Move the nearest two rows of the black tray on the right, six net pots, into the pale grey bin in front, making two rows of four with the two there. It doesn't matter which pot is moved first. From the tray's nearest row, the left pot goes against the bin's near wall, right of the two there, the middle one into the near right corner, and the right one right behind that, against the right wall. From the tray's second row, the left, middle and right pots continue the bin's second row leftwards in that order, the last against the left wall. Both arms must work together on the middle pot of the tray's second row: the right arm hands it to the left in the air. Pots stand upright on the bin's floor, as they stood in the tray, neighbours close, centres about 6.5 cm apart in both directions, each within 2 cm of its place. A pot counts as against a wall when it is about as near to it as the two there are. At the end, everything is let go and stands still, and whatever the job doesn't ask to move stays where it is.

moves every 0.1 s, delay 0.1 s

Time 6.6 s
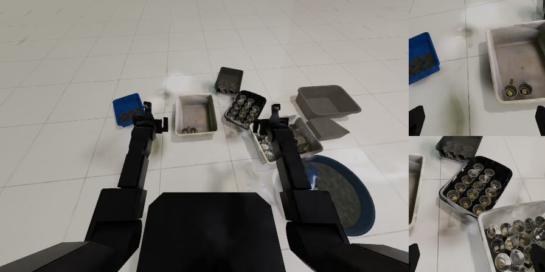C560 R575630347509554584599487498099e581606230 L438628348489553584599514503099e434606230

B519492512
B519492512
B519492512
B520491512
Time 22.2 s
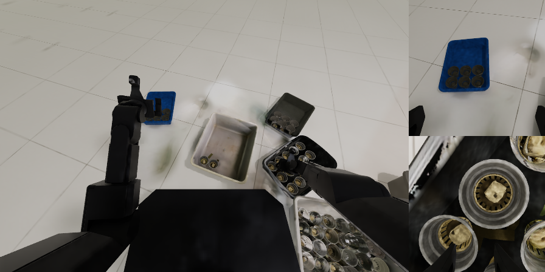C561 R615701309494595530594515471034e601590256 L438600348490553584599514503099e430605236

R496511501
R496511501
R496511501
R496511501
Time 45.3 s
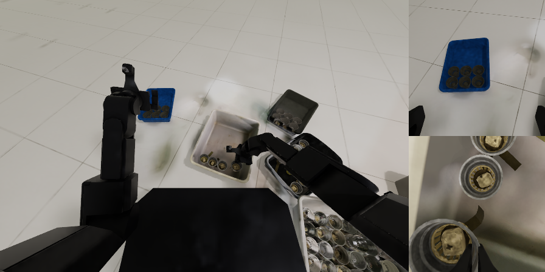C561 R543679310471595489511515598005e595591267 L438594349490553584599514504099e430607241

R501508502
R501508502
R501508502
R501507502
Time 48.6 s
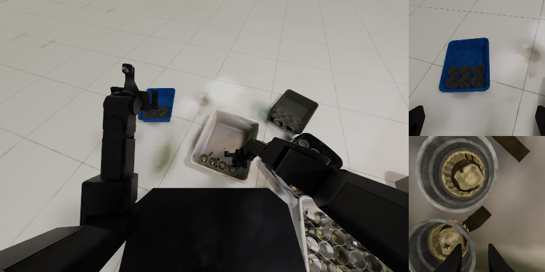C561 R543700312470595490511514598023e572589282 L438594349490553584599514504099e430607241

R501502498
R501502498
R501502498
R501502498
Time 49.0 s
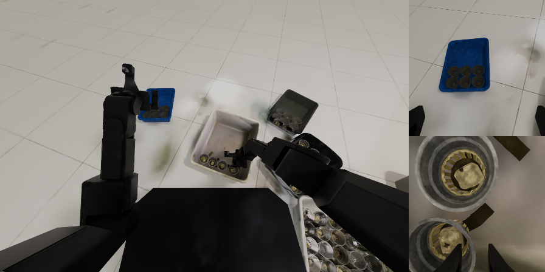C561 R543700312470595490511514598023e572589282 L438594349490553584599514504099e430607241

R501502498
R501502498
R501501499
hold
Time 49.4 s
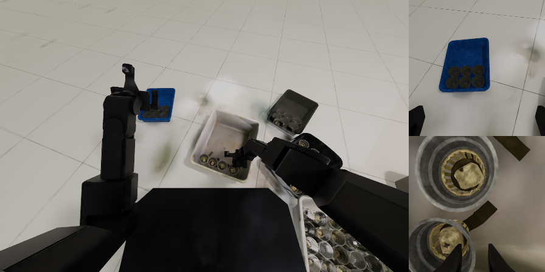C561 R543700312470595490511514598023e572589282 L438594349490553584599514504099e430607241

hold
hold
hold
hold
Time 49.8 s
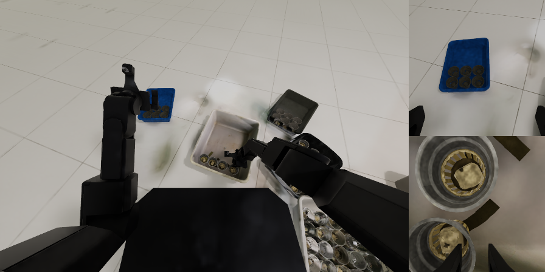C561 R543700312470595490511514598023e572589282 L438594349490553584599514504099e430607241

hold
R504489501
R507476503
R509464505503503502500
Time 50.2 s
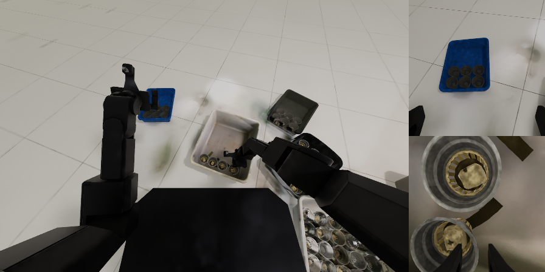C561 R543699311473595488511516598023e574589282 L438594349490553584599514504099e430607241

R509460501502507500500
R501464498502512502500
R499470500503516501500
R507476498502518500511
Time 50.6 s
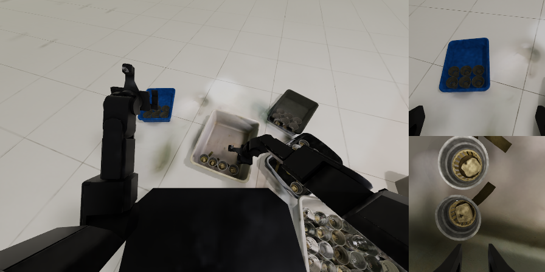C561 R547683312473596492525515596023e594592266 L438594349490553584599514504099e430607241

R515479496502519499511
R523484495502519497506
R522486494501519498500
R523491493501519498500
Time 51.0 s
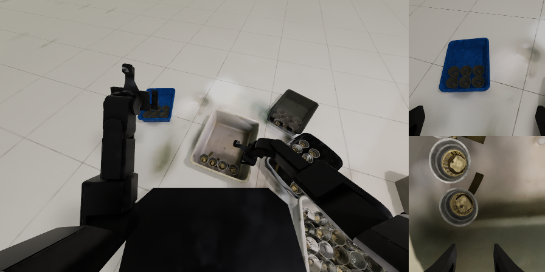C561 R552676311475597500551513585033e600596252 L438594349490553584599514504099e430607241

R524493494501519498500
R526496492500519497500
R526498492500519497500
R525499492500519498500
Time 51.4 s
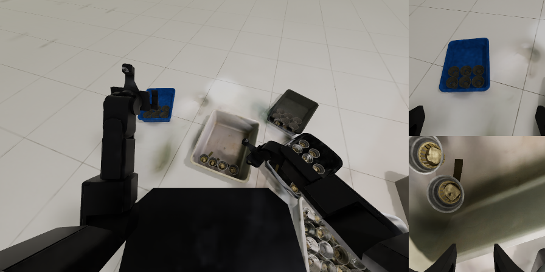C561 R560674309480598507574510567033e602598241 L438594349490553584599514504099e430607241

R525500492500519497500
R525500492500519497500
R522499492500519498500
R519500492500519498500e491508477
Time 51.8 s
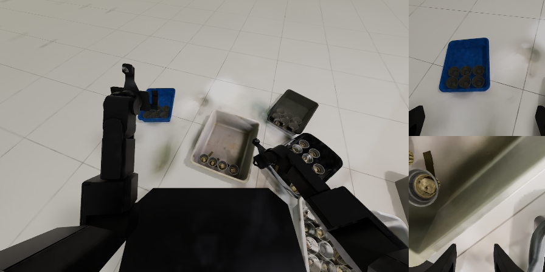C561 R571674307488599512590506543033e603599232 L438594349490553584599514504099e430607241

R517500492500519498500e489509479
R512501492500519499500
R512502492500519499500
R516501492500519499500
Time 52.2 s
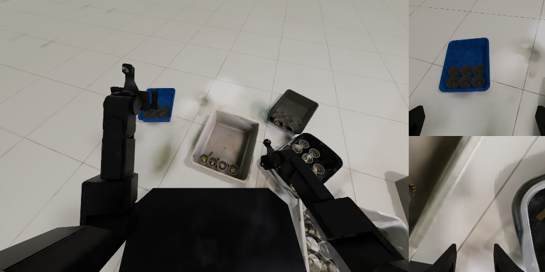C561 R580673305496599514599502516033e600601225 L438594349490553584599514504099e430607241

R514502492499519499500
R514502491497519500500
R513502492497519501500
R516503492497520501500
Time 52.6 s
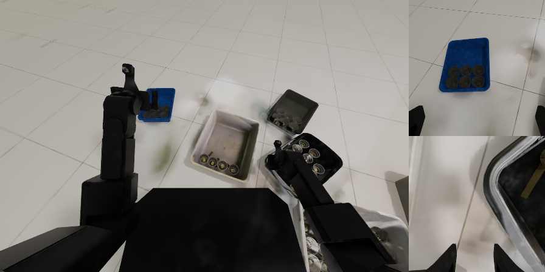C561 R588673303502599512599500488033e597603222 L438594349490553584599514504099e430607241

R516504490497520501500
R517505490496520501500
R516506490496520501500
R517505492496520501500
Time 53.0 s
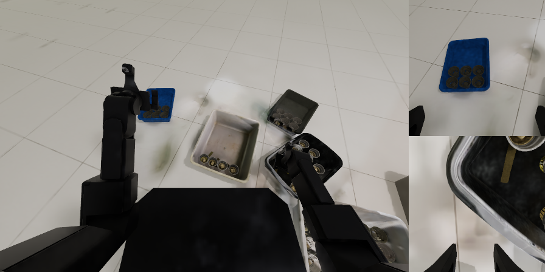C561 R595672300504600508593499464033e594604221 L438594349490553584599514504099e430607241

R517504494497520501500
R518502498498520500500
R518501498497519500500
R517503497497519501500
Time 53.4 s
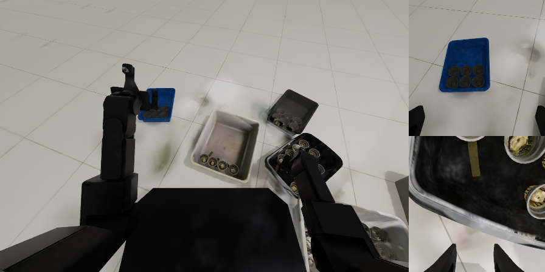C561 R605673296507600500577495437033e592605222 L438594349490553584599514504099e430607241

R518503497497520501500
R518504496497521501500
R518505496497520501500
R518508495497520501500e504499515
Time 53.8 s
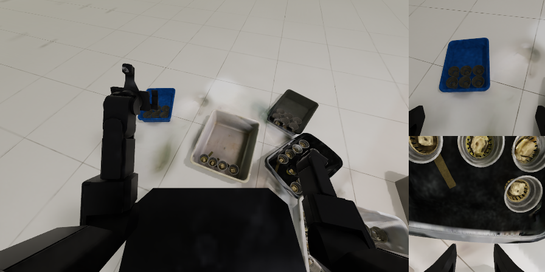C561 R614673294507600495556492418033e591606226 L438594349490553584599514504099e430607241

R519510494497520501500e506498516
R522513492496519500500
R527512493496519499500
R519508496497512500500
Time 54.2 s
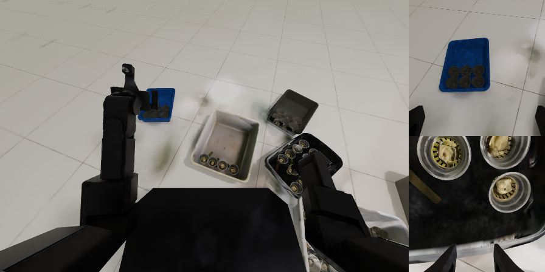C561 R620678291504599489532488406033e591605231 L438594349490553584599514504099e430607241

R512510496499506501500
R510512496500504500500
R509512495499504500500
R507510499499504501500
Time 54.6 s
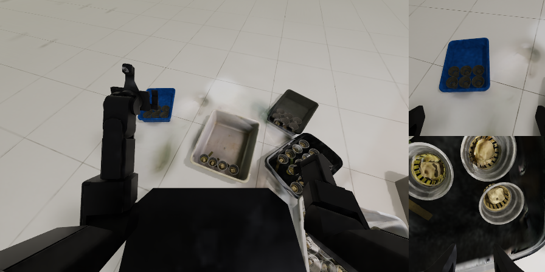C561 R623682289503599487524486404033e591605235 L438594349490553584599514504099e430607241

R507507500499503501500
R508506499
R509506498
R509505498500503499500
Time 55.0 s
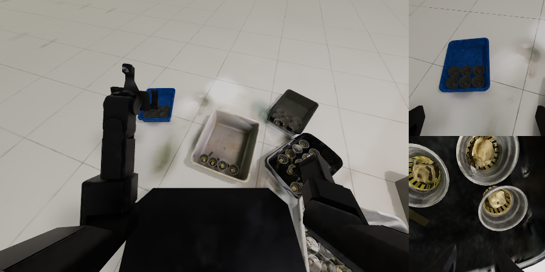C561 R624686288502599486523486404033e591604237 L438594349490553584599514504099e430607241

R508505500500503500500
R506502502
R506500501
R507498501
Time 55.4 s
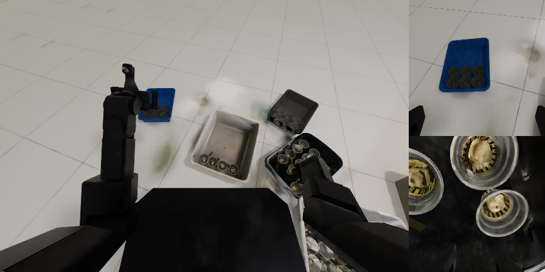C561 R624688288501599485521485403033e592604239 L438594349490553584599514504099e430607241

R507498501
R507498501
R507498502
R506498502
R502499502
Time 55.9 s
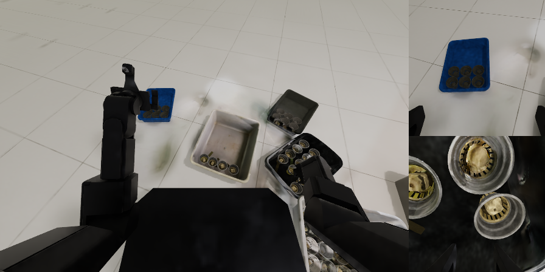C561 R626688288502599485520485403033e592604239 L438594349490553584599514504099e430607241

hold
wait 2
R502513496500501499500
R504525493
R500529489
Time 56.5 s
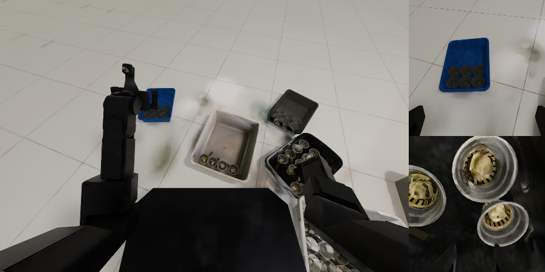C561 R627690288504599488520487403033e593603240 L438594349490553584599514504099e430607241

R499527489498501501500
R499522491
R497518492497501502500
R498512494498501502500
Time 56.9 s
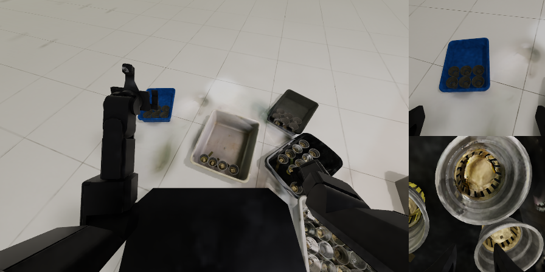C561 R628699286504599487520487403033e595601247 L438594349490553584599514504099e430607241

R498507494
R499505494498500500467
R498504496499500500467
R499501501500500500481
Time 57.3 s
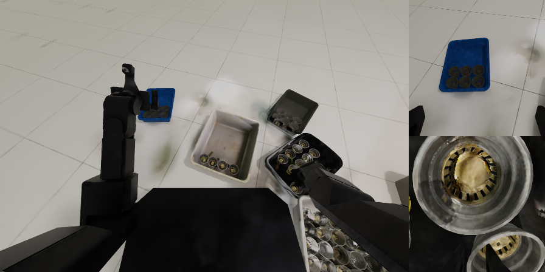C561 R628702285503599486519485403012e597598250 L438594349490553584599514504099e430607241

R501500501500500500495
R501500501500500500495
R501500501500500500495
R505491504
R510482506
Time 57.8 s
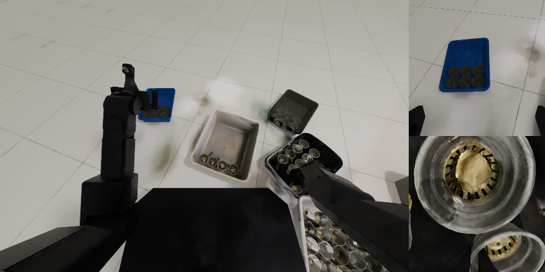C561 R627701285501599485518485403005e597599250 L438594349490553584599514504099e430607241

R511465510502498497495
R501456502501498498495
R495453504503493497495
R489451510504490498495
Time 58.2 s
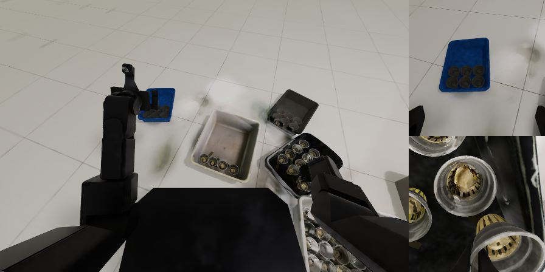C561 R632686286500599484517484403005e597601240 L438594349490553584599514504099e430607241

R491449510503488498495
R495448505502486497495
R494449504502485496495
R490449506502485496495
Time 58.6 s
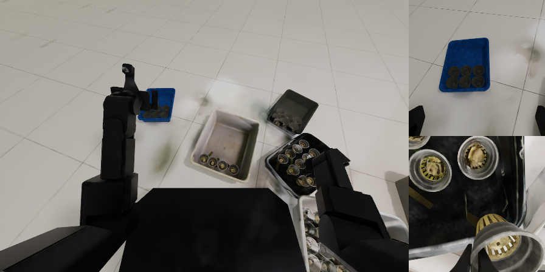C561 R627666288501599485531486406005e600601230 L438594349490553584599514504099e430607241

R471460512502483498495e549468495
R463469514501480497495
R466480511499480495495
R459492512500484500495e512488518
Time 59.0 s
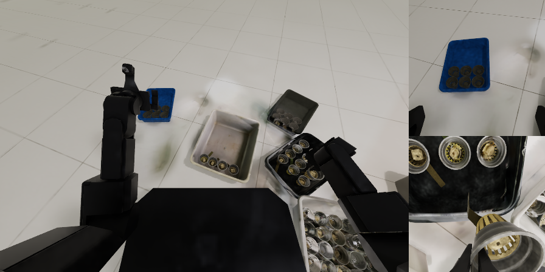C561 R618650292508599487549485414005e615591229 L438594349490553584599514504099e430607241

R459495513500486501495
R465492515501486499495
R466492516502486499495
R465494514501486500495
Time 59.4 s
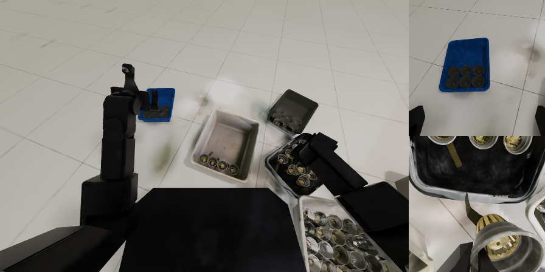C561 R604649297509599488563485424005e617588236 L438594349490553584599514504099e430607241

R463494513501486501495e501493528
R464494513500486500495
R467493513501486499495
R464496513501487500495
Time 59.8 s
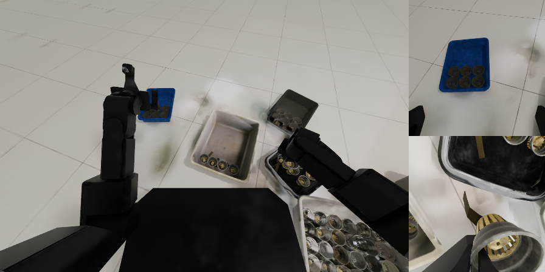C561 R591646302512599490576485436005e617585247 L438594349490553584599514504099e430607241

R459498511500486501495e490497531
R457498513500486502495
R455500514501486502495
R452504512500486502495
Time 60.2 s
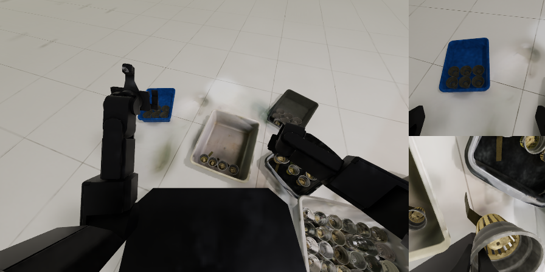C561 R580644307515599493585484449005e615582258 L438594349490553584599514504099e430607241

R453506510499487502495e479500532
R458508512500488501495e478499531
R462508514501488500495
R459512510499489501495
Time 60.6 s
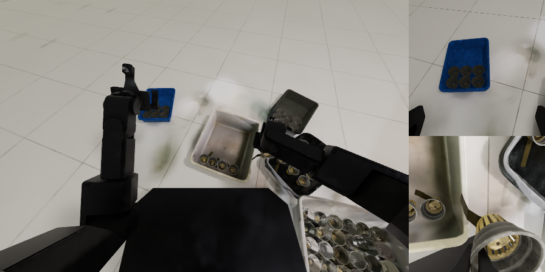C561 R567646311515599495592485463005e609582267 L438594349490553584599514504099e430607241

R459519508499489501495
R462522510499489501495e471505522
R467523508499491500495e473502522
R475525511501490498495
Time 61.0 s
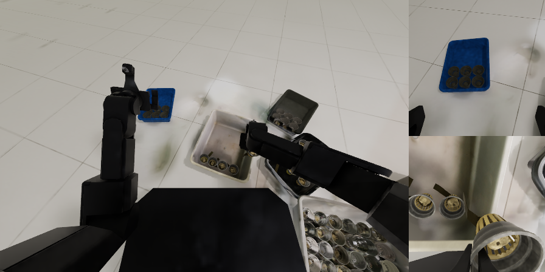C561 R553653316514599496597486478005e598585274 L438594349490553584599514504099e430607241

R476532505499491500495
R479536500498493500495
R484539496498494500495
R488543490497495500495
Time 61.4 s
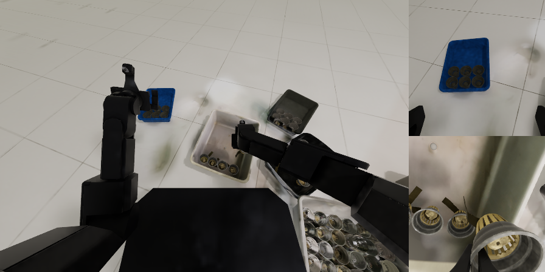C561 R547662322516599502598485491005e590587277 L438594349490553584599514504099e430607241

R491541487496496500495
R492528488496498500495
R492523491
R490523492
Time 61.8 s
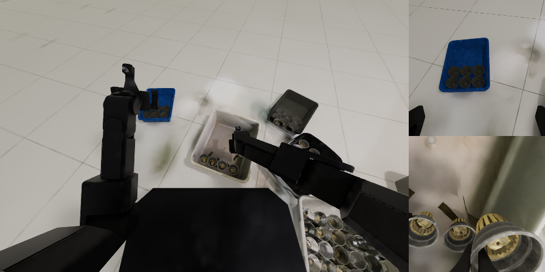C561 R547674322517599502599484496005e585590276 L438594349490553584599514504099e430607241

R489523489
R489521487497499501495
R489518489
R490515490
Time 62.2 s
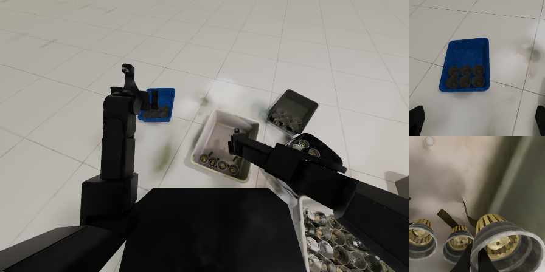C561 R547679322517599502599483497005e582591276 L438594349490553584599514504099e430607241

R489514489
R488514489
R487515488
R487514488
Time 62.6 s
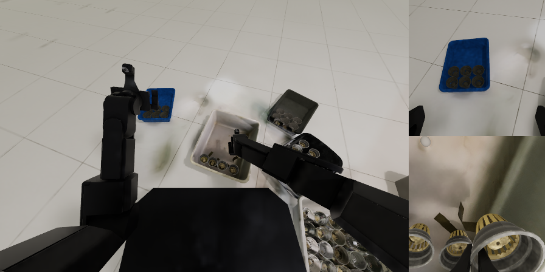C561 R547682323517599502599483497005e580592276 L438594349490553584599514504099e430607241

R487511488
R488508489
R488507490
R487506490
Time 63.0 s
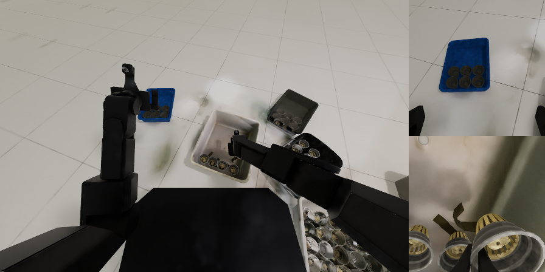C561 R547684322517599501598483497005e579592276 L438594349490553584599514504099e430607241

R487506490
R489505491
R494503496
R499501499
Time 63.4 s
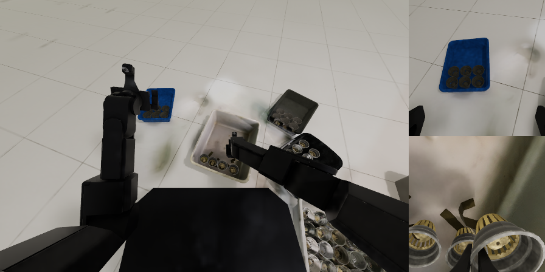C561 R544685320516599500599484498005e577593275 L438594349490553584599514504099e430607241

hold
hold
hold
R499516499
